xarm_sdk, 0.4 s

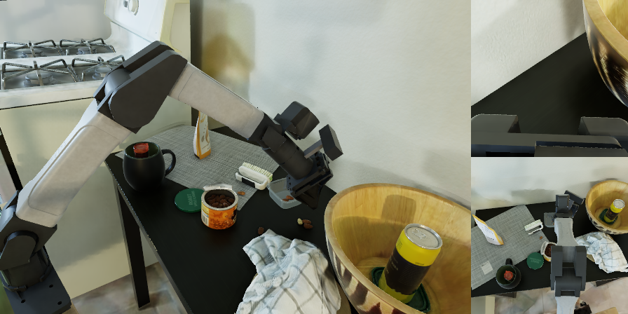R 533 -220 55, 51 -55 -66, -76 -64 -5, 20. Camera 1 -464 503, 62 59 -52, 71 -70 6
arm.set_servo_cartesian([533.2, -220.4, 54.9, -175.9, -48.7, -52.9])
arm.set_gripper_position(229)

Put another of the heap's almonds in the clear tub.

arm.set_servo_cartesian([534.5, -242.0, 19.4, -178.7, -45.7, -57.4])
arm.set_gripper_position(232)
